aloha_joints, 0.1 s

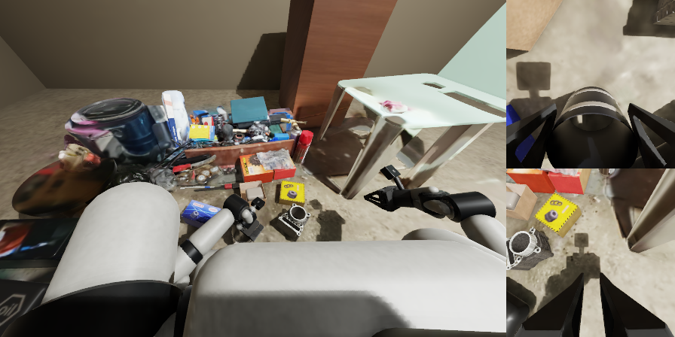R joints 42 56 51 -129 37 50 -47, 399 -387 210, 54 37 -76, 41 -90 -14, 19. L joints 8 31 -36 -121 13 78 2, 354 77 57, 16 -13 -98, -64 -77 0, 89. Torso joints 11. Base. Camera 63 62 726, 69 -2 -73, -2 -100 1
[0.139, 0.546, -0.630, -2.104, 0.232, 1.366, 0.034, 0.99, 0.735, 0.985, 0.885, -2.258, 0.654, 0.869, -0.826, 0.21, 0.011, 0.000, 0.000, 0.000]

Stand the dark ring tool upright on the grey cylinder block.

[0.140, 0.546, -0.629, -2.104, 0.230, 1.366, 0.031, 1.00, 0.735, 0.985, 0.885, -2.258, 0.654, 0.869, -0.826, 0.22, 0.011, 0.000, 0.000, 0.000]
